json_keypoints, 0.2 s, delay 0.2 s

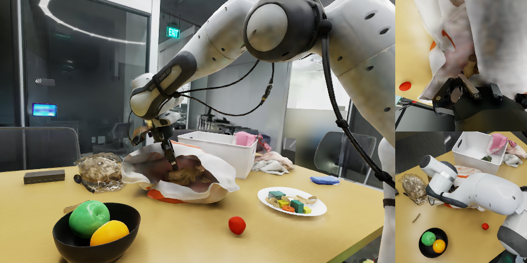R 660 -90 97, -16 -38 -91, 78 -61 11, 55. Camera 101 481 338, 62 -77 -13, -77 -63 7
{"arm": {"points": [679.5, -44.2, 206.5, 630.9, -66.7, 92.8, 689.4, -112.4, 101.4]}}

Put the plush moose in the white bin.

{"arm": {"points": [675.3, -44.7, 206.1, 627.9, -67.5, 91.9, 686.7, -113.0, 101.2]}}
